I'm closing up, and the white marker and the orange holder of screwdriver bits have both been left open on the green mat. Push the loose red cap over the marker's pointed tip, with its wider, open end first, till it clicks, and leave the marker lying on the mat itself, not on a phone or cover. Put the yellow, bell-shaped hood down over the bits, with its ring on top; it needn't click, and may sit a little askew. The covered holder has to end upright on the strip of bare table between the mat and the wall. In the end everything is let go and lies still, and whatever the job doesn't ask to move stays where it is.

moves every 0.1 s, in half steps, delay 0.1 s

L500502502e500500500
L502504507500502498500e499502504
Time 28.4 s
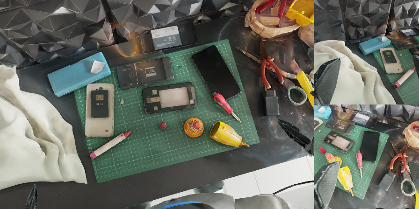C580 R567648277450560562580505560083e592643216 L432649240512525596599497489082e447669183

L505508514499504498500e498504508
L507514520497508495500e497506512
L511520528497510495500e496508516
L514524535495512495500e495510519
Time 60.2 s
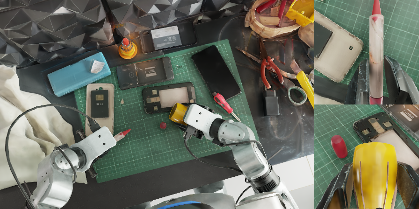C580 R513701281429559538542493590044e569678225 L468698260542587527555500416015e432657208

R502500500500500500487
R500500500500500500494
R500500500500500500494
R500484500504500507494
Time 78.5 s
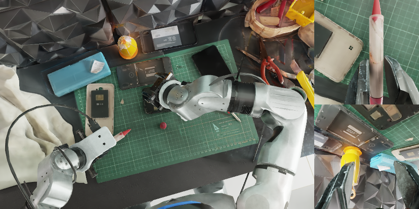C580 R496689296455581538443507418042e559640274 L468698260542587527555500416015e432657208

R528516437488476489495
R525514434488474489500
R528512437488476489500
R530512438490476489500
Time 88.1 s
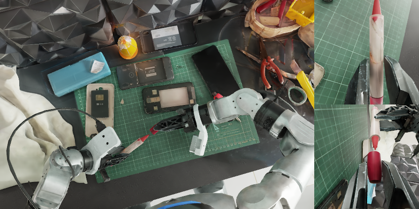C580 R498691269407528477471404500016e573657260 L481696255569571516551469420015e435663208

hold
hold
R495504495497504503490
R490506491496508507490
R483506487496506507490
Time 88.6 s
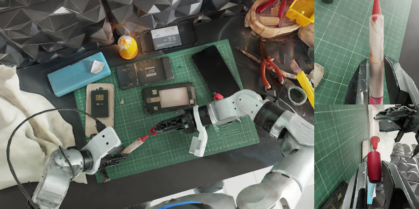C580 R498692267406527479472404503016e573658259 L481696255569571516551469420015e435663208

R478502488
R480502489
R484504490
R488502491
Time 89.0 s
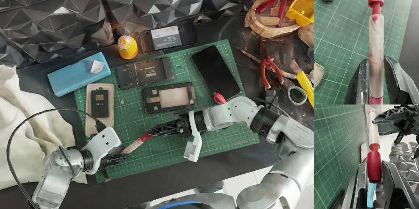C580 R494692266405524480474403504016e573660258 L481696255569571516551469420015e435663208

R490502491
R490504489
R490504489
R493504488
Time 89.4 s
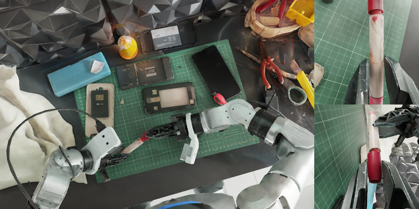C580 R493693265405524481475403504016e572661257 L481696255569571516551469420015e435663208

R493504488
R491504485
R489502485
R491502485
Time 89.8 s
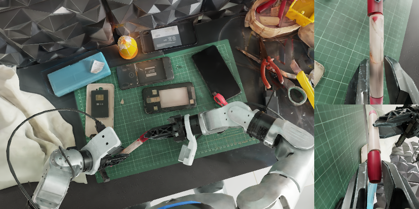C580 R492693264405525482474403504016e572662257 L480696255568571516551468420015e435663208

R493500486 L503498503
R495500486 L506498501
R497502487 L506498501
R498504491
